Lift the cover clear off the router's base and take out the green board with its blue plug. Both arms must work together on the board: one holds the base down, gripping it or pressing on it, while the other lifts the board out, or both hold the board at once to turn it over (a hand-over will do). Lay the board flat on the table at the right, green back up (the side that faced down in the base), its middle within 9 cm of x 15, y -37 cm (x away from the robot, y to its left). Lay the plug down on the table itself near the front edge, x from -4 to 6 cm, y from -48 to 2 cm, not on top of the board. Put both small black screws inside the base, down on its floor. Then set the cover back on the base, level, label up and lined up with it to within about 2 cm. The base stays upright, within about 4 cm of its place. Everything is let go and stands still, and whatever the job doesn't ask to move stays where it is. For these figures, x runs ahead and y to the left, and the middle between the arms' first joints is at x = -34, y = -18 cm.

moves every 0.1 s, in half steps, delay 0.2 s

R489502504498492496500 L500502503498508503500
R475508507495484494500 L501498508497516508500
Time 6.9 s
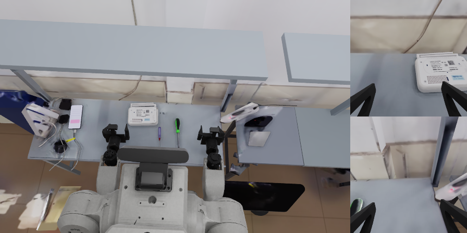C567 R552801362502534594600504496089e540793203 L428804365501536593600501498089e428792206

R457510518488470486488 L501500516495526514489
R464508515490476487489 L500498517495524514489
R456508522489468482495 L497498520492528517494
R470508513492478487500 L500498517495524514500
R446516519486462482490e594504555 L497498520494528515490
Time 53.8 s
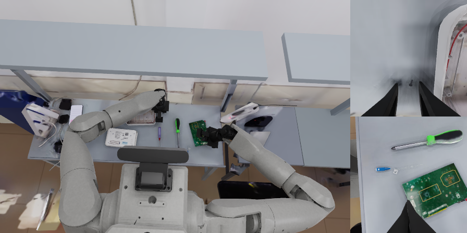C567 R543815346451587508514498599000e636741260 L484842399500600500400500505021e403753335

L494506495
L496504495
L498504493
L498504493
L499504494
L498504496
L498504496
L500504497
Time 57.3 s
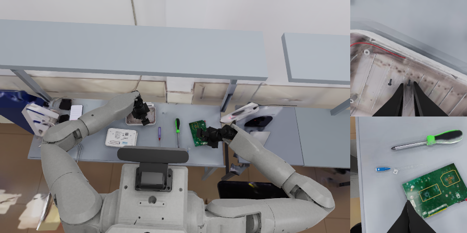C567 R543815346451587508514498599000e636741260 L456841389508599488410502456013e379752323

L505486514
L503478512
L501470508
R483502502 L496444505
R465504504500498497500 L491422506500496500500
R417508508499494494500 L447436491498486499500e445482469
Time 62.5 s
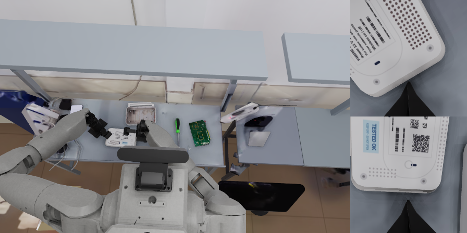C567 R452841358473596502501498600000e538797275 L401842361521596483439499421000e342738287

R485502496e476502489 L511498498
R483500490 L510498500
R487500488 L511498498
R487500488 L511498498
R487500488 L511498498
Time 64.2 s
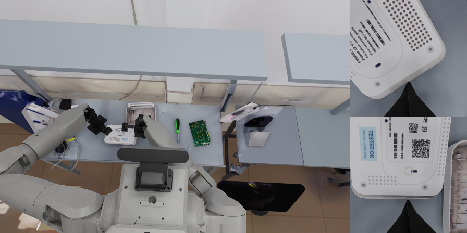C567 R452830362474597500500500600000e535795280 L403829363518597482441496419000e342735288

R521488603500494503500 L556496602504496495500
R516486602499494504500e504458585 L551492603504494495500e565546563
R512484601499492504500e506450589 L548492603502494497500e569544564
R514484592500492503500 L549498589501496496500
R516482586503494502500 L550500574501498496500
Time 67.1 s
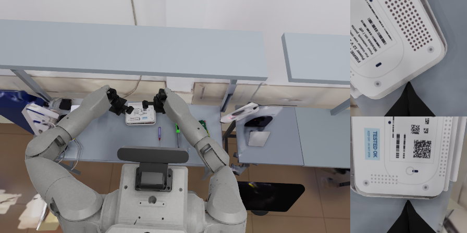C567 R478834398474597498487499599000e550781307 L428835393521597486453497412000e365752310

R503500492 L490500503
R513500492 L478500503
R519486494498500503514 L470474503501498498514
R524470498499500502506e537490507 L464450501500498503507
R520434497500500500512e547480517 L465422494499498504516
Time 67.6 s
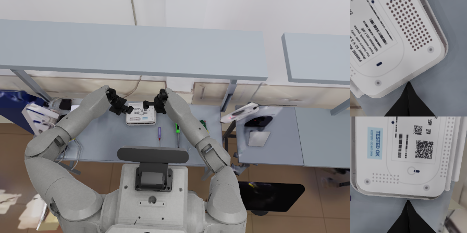C567 R479834397473596497486499599001e552781307 L429834393524596486452500413001e364751310

R520404500502502497507 L469406495501496506510
R517396488504502498534 L472412481502498504533e460470473
R514410471504500501529 L471430466502498504527e456474465
R514446468503500500528e556482505 L471464461499498504525
R517474473500502497515e552480507 L470490463497498508512
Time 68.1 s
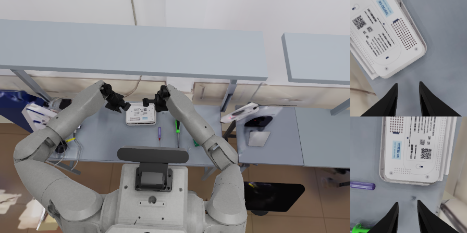C567 R479815393471596496485499599033e560778309 L428814391526596488451502413035e358745307

R522492491501502496507 L476500482498498506506
R515490506 L476500495
R506496505 L476502502
R505496506 L478502503
R504496505 L478502503
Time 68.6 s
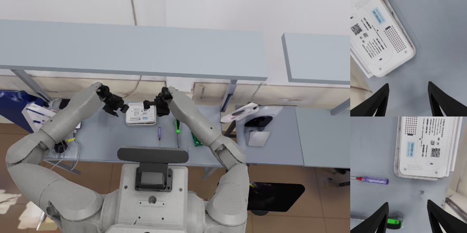C567 R482812387473596496485500599053e568776309 L427810385525596487451501413052e353743303

R505496504 L479502502
R505498504 L484502501
R503498502 L489502502
L494500501
hold
hold
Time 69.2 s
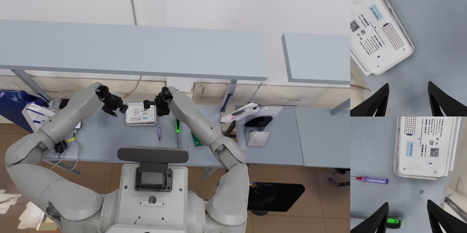C567 R482811387473596496485500599053e568776310 L426810385524596487451500413052e353743303

R500510510500506500485 L498510509500498500486
R498520519500510500485 L500520517500498500486
R495542534498516499460 L503544537500500500460
R491562543497520500469e467504508 L513562550498502499468
R491562526497512500478e473506503 L518562533498500499476
R495548504 L518548513
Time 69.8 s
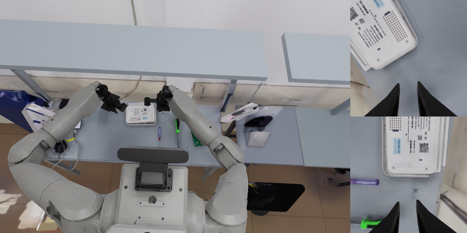C567 R482815394473596500494498600013e565776310 L423816390523596487453499412013e355744304

R495534494 L509530502
R496528495 L504524501
R495522494 L503518502
R496518495 L507516500
R496512495 L510512500
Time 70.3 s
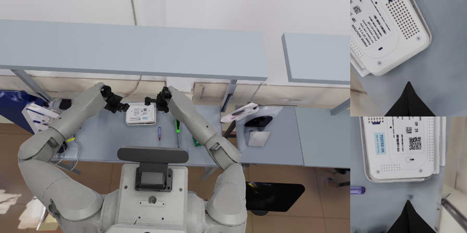C567 R482824397473596501498499600000e562777310 L424825393523596487453499412000e360749308

R496510495 L508508499
R498506496 L508504499
R498506496 L507502500
R498506496 L507502500
R498504496 L506502499
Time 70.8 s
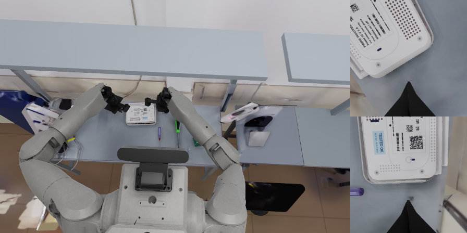C567 R482826396473596501498499600000e561778309 L425827393523596487453499412000e361750308

R497504498
R497502498
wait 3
R498514496 L503512500
R499528494 L503522500501502498500
R496536492 L505528496
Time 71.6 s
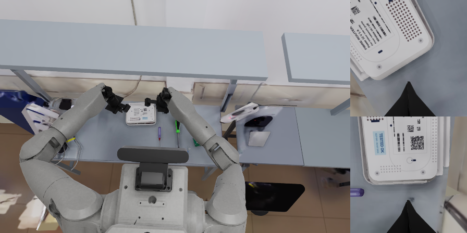C567 R481826396472596500498499600000e561778309 L425827393524596487453500412000e362750308

R497536490 L504530495
R496526495 L503524500
R498518499 L502516501
R497512500 L504510501
R493508500 L507506500
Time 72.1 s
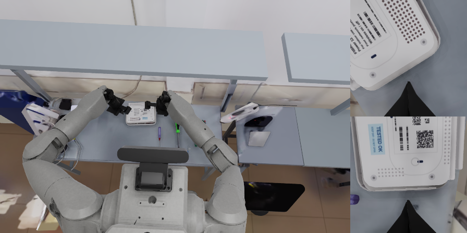C567 R481834395472596500497499600000e559780307 L426834393524596487452500412000e363752308

R488504499 L512504501
R486504499 L514504501
R483504500 L516500502
R483502500 L516498502
R483500500 L516496502
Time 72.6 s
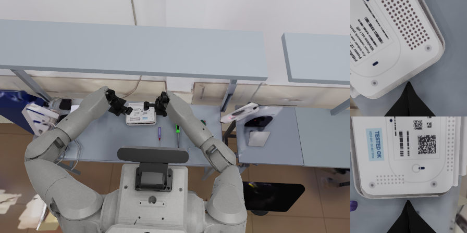C567 R479835395472596500497499600000e557780307 L428835393524596487451500413000e365753308

R481500498 L522494501
R482498497 L516496502
R485498496e485506496 L517496500
R485500496e486506495 L517496500
R485500494 L517496500
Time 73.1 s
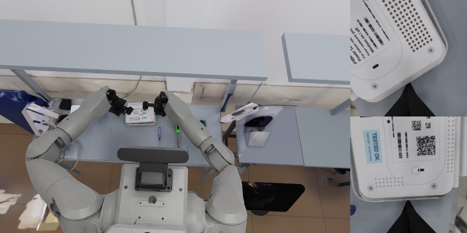C567 R478836395473596500498499600000e556780307 L428836393522597487453499412000e365754309

R486500495 L517496500
R486500495 L520496500
R486500495 L518498499
R486498495 L516498499
R485496494 L518496499
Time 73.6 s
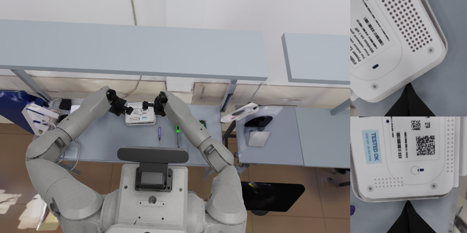C567 R478836396473596501498499600000e555781307 L428836393522597487453498412000e365754309

R483496492 L520494500
R484494491 L521490498
R487492488 L521488496
R489494482499502502500 L520490493501504496500
R486496475 L520492493501506496500
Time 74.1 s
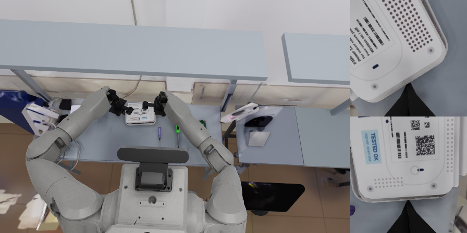C567 R478836396474597501499499600000e555781307 L428836393521597486453498412000e365754309

R483500480 L518500496501506496500
R482504487 L517504500502502494500
R482502491e483510490 L518502503
R482502491e481510488 L516500505
R481504488 L516498502
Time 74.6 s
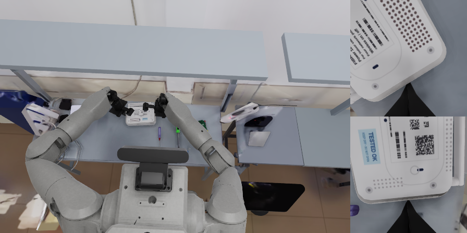C567 R479836394474597502501499600000e556782305 L429836392521597486451498413000e365754309

R482502487 L516496502
R482502487 L516496502
R482502487 L516496502
R481502488 L516496502
R482502487 L516496502
R482502487 L516496502
R483502490 L516496502
R487502488 L512496501
R491502488 L507496500
R501502488 L493498500
R513502490 L481498498
R519484492499500502514 L478468499501500498514
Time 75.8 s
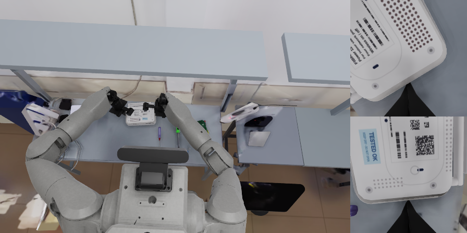C567 R479836394474597502500498600000e555783304 L429836392522597486451499413000e365753308

R524462498500502500506 L476438499500500503507
R518428499500502500513 L476416492500500503517
R514406495500502500508 L477400498503498502512
R516406485504502498534 L473414480502498504533
R519418472504500498529 L472434464500498503527
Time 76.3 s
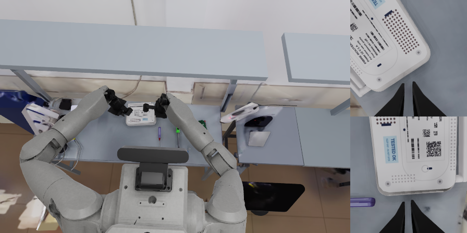C567 R479829389472596498499501600011e559783303 L429826389524596485449499414014e360750306

R521448471502500497527 L475458467500498503524
R518474476502502497514 L475476474499498504511
R515494494502504497507 L480492487499498504506
R512500501 L482498497
R509500504 L482500501
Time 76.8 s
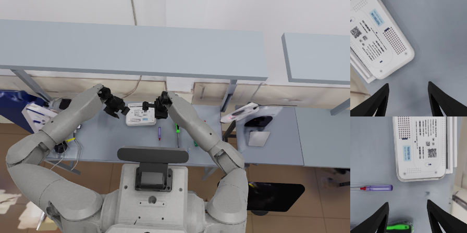C567 R480813383471596501499499600053e567780304 L429812383525596487449501414053e353743303

R509500504 L482500501
R509500504 L482500501
R508500503 L480500503
R506500502 L486500502
L493500500
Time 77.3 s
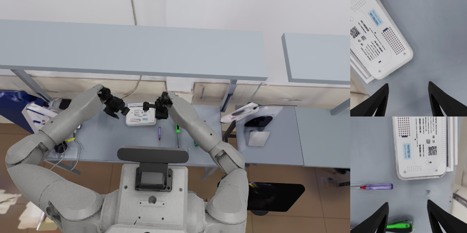C567 R481813383472596501500499600053e567780304 L428812382524596486449501414053e353743302

hold
hold
hold
hold
hold
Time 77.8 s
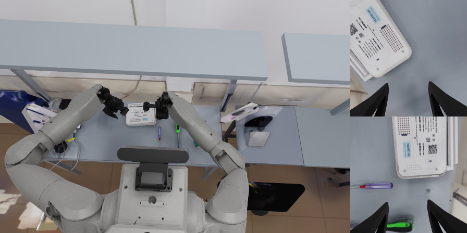C567 R482813383472596501500499600053e568780304 L427812382524596486449500414053e353743302

hold
hold
hold
hold
hold
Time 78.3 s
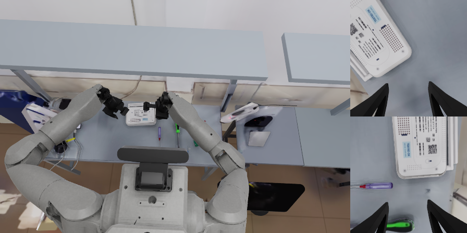C567 R482813383472596501500499600053e568780304 L427812382524596486449500414053e352743302

hold
hold
hold
hold
hold
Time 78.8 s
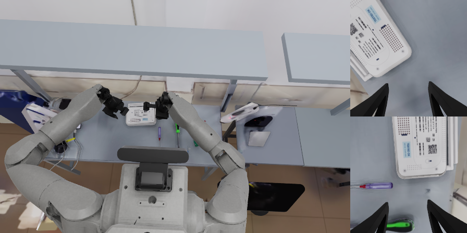C567 R482813383472596501500499600053e568780304 L427812382524596486449500414053e352743302

done
